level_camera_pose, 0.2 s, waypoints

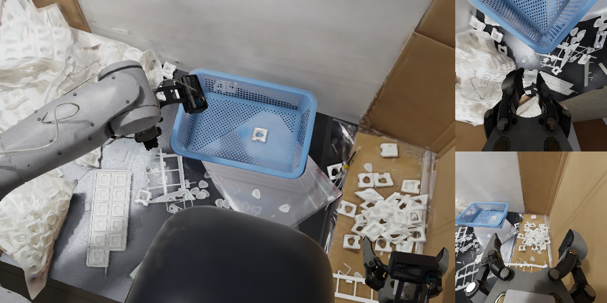R 294 1102 189, 14 25 96, 99 1 -15, 121. L -149 1197 415, 2 99 13, 36 11 -93, 22. Camera 1323, 0 95 30, 100 0 0
R573775297514525596599501485121 L463799354502599513536511407022

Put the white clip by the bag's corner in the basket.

L477799359503599516519515403000
